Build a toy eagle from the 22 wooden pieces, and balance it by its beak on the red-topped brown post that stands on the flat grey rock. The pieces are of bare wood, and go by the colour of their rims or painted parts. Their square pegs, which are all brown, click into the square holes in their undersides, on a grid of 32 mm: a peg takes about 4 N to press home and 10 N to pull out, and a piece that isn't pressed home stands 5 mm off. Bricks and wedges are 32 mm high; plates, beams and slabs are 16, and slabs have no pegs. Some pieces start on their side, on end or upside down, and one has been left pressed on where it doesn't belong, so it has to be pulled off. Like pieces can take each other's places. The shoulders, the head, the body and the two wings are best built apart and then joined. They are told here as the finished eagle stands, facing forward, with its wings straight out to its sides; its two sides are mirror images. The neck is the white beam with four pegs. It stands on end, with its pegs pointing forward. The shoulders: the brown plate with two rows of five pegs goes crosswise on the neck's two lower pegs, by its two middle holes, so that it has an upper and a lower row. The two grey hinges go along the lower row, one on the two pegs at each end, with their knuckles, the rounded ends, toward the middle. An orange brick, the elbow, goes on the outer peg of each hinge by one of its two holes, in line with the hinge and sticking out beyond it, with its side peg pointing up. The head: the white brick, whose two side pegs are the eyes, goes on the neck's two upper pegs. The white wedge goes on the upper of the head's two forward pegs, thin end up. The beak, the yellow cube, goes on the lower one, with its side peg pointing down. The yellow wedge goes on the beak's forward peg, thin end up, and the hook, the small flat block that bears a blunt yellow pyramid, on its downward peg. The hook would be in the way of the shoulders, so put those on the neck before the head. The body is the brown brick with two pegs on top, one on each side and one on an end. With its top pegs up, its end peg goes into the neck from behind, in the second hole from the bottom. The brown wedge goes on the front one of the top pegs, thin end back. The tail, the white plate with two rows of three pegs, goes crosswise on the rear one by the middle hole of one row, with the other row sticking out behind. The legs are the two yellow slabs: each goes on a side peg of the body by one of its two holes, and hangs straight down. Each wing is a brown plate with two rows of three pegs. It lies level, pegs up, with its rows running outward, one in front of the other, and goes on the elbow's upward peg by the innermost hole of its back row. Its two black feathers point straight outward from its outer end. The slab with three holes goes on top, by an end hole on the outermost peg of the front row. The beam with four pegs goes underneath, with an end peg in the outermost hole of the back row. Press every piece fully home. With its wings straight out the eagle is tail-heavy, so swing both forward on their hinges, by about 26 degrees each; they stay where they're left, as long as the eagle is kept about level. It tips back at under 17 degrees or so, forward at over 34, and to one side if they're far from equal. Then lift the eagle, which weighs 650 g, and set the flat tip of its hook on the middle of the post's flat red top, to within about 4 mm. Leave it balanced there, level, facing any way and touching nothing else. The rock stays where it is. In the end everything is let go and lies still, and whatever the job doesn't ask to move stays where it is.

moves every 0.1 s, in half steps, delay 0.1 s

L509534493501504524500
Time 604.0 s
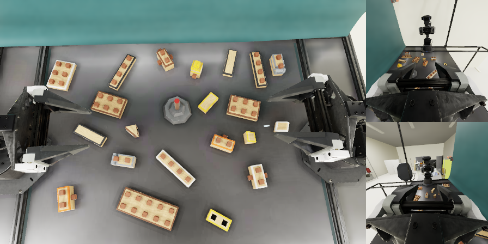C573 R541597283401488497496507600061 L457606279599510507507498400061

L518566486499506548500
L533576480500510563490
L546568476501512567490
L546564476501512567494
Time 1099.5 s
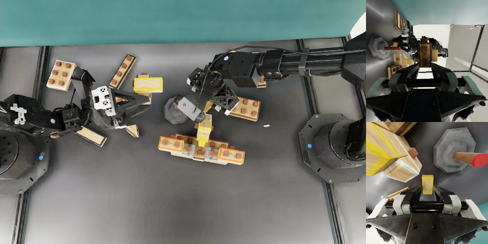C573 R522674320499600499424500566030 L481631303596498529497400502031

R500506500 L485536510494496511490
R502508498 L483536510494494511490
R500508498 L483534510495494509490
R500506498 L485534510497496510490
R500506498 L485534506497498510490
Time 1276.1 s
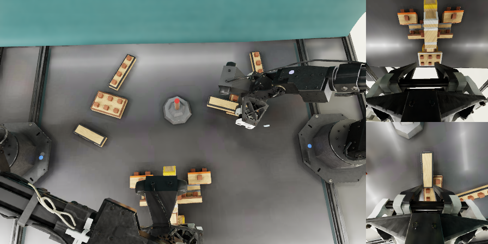C573 R544671314475597506527501596030 L492643228496600501600504506055

R511512495505500497490
R511516493500502498490
R513516494496500501490
R515518492488500496490
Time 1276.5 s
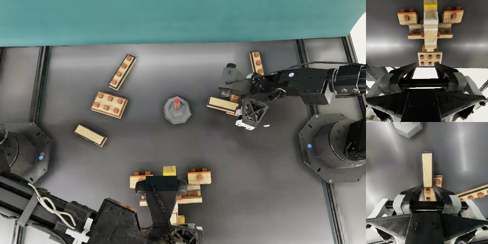C573 R544671314474596508527499596030 L492643228496600501600504506055

R515518492485502492490
R515520492490502485490
R515518492497502479490
R517520490500502484490
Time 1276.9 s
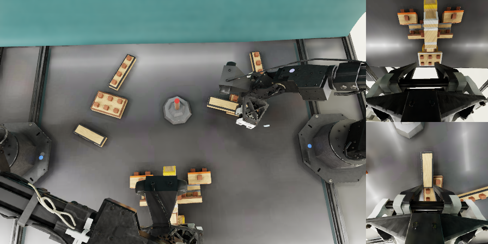C573 R544671314475597504526502596030 L492643228496600501600503506055

R519522491501502492490
R521524491
R521524491495502495490
R500500500500500500490
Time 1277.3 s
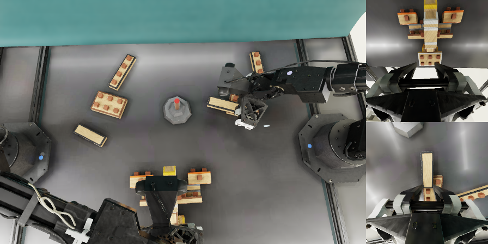C573 R544671314476597506527500596030 L492643228496600501600503506055

R500500500
R502502498
R502504498
R502502500500500500514
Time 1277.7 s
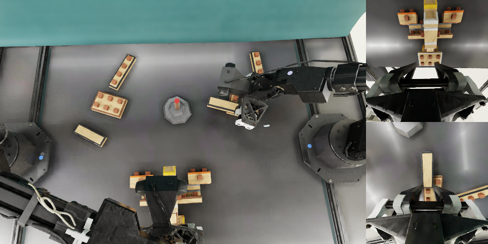C573 R544671314476597506527500596030 L492643228496600501600503506055

R502502500500500500513
R502504498500500500511
R503504496
R502504498
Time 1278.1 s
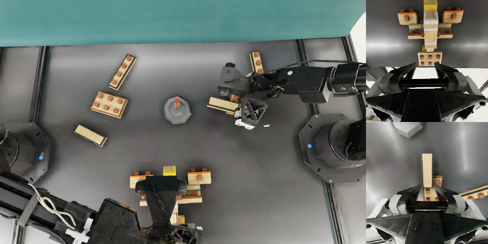C573 R544671314476597507527500596042 L492643228496600501600503506055

R502504498
R509478495
R513452494
R518436515495524495509
R517432541489548494509
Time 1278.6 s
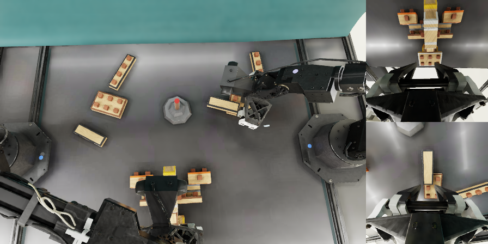C573 R546665313478597506530501595046 L492643228496600501600503506055

R522452560487566492505
R527468566485576490500
R531476569487578488500
R533482567487578488500
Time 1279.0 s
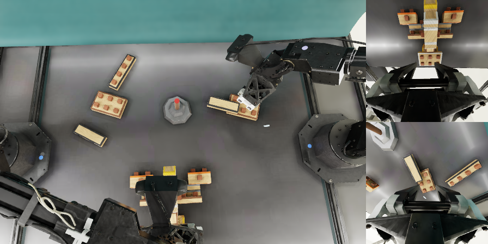C573 R551659324487599505569505573050 L492643228496600501600504506055

R536484563487578488500
R540484564487578488500
R542488560489574488500
R541494554491568489500
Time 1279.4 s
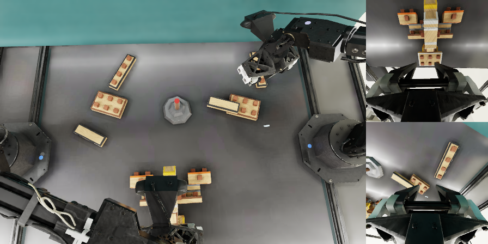C573 R558656334496600501595503531050 L492643228496600501600504506055

R531516539495546491500
R522540529497526495500
R513546520498510498500
R515548512
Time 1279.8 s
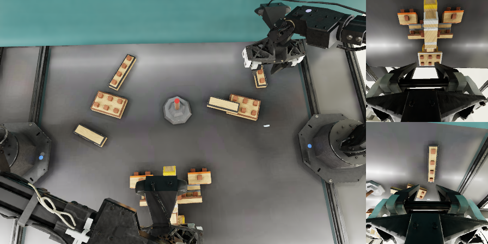C573 R562660340500600500599500512050 L492643228496600501600504506055

R513538506
R512532504
R510524501
R510520501
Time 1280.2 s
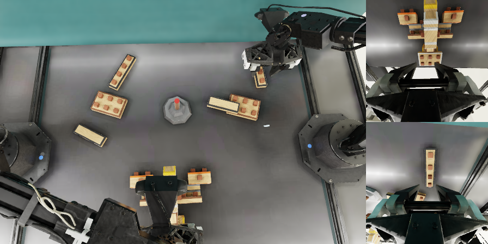C573 R563665341500600500599500510050 L492643228496600501600504506055

R506512499
R506508499
R506506497
R506504499
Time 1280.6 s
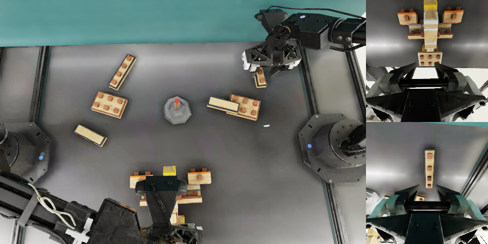C573 R564667342500600500599500510050 L492643228496600501600504506055

R504504499
R505504497
R506506499
R506506499
R504506499
R505504497
R504504499
R504504499
R504504499
R505504497
R504504499
R505504497
R505504497
R506504499
R504504499
R504504499
R505504497
R504504499
R504504499
R504504499
R504504499
R508520499
R514538498
R512538500
R510536497
R506528497
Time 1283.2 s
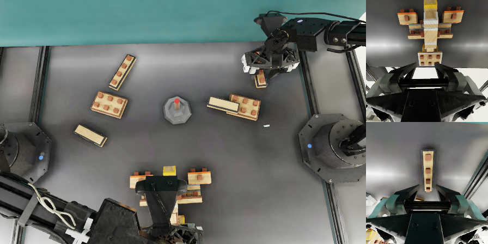C573 R565672342500600500599500510050 L492643228496600501600504506055

R506522497
R506516497
R507514495
R508510497
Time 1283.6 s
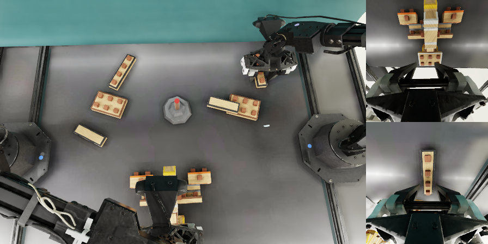C573 R565675342500600500599500510050 L492643228496600501600504506055

R505506497
R505504497498500498460
R506504497498500498460
R505506497498500498464
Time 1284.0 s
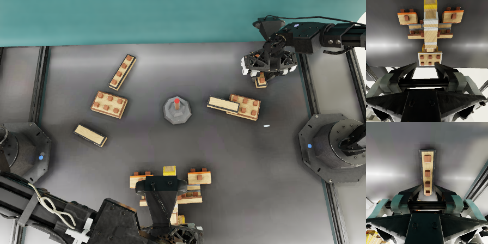C573 R565675342500600500599500510031 L492643228496600501600504506055

R507506495498498498470
R506504497498500498470
R506504497498500498471
R506506497
R506506497
R506504497
R505506495
R505504497
R505504497
R505504497
R505504497
R505506495
R504504499
R506506497
R506504497
R506504497
R505504497
R507504495
R505504497
R505504497
R507506495
R506504497
R505504497
R505504495
R504504499
R506506497
R504504499
R505502497
R507482495498492498490
R505456493498484500490
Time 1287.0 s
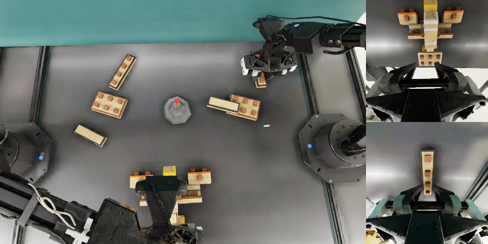C573 R565675342500600499599500512030 L492643228496600501600504506055

R499444492500460500490
R493442493502440502490
R487458490502428502490
R486470486502424502490
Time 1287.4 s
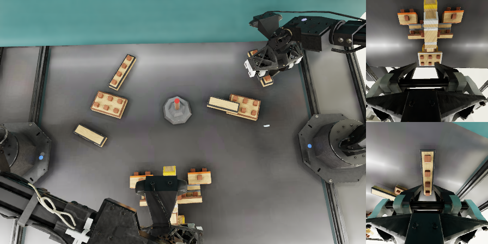C573 R566668340501600498593500538030 L492643228496600501600504506055

R486480486502422502490
R486482486502424502490
R488484484502424502490
R488486482502424502490
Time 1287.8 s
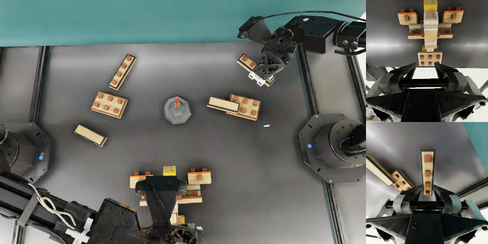C573 R564665338500600499563501577030 L492643228496600501600504506055

R493494481500430500490
R494496483500436500490
R501520490500460500490
R505542497500482500490
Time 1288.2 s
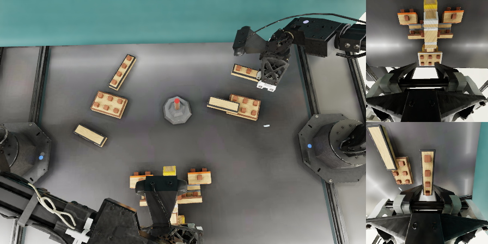C573 R563664336499600499523501597030 L492643228496600501600504506055

R508550503
R512548502
R514538502
R514530502
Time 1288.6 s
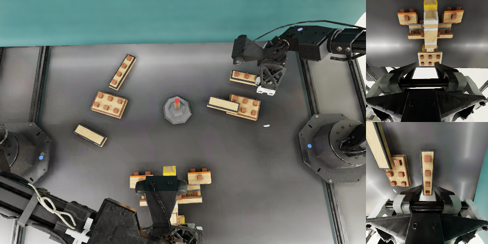C573 R564672337499600500521500598030 L492643228496600501600504506055

R510522501
R508518499
R508512497
R506506497
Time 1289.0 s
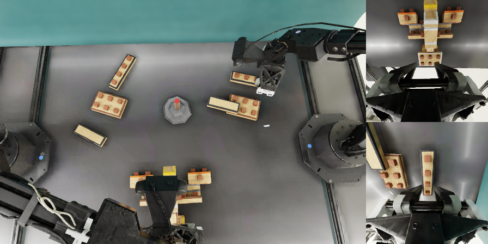C573 R564674338499600500521500598030 L492643228496600501600504506055

R505506497
R509506495
R507506495
R504504499
R506504497
R507506495
R505504497
R505504497
R505504497
R504504499
R505504497
R507506495
R506504499
R504504499
R504504499
R505504497
R505502497
R506504497
R505502497
R505504497
R505504497
R506504497
R507506495
R504504499
R505506497
R505508497
R506510497
R505506497500500500521
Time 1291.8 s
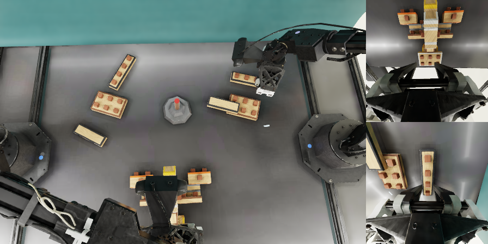C573 R565675338499600500521500598030 L492643228496600501600504506055

R507506495498500500521
R505504497498500500518
R505504497
R505504497
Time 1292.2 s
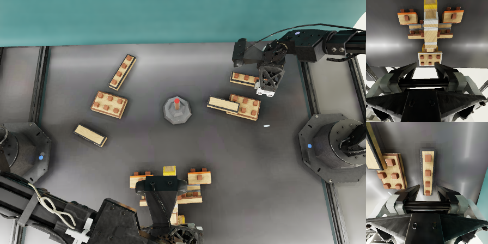C573 R565675338499600500520500598050 L492643228496600501600504506055

R505504497
R505504495
R505474495
R505444497
R489416490500530500500
R470402486502556502500
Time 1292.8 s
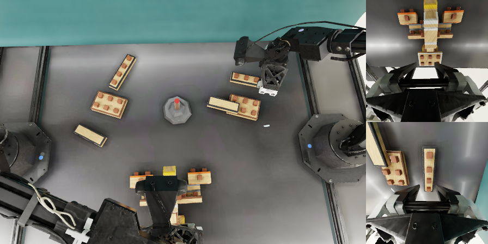C573 R566670337500600499524501597050 L492643228496600501600504506055

R457426474502572500506
R454452467500576500506
R454468467502576500500
R454474465502578502500
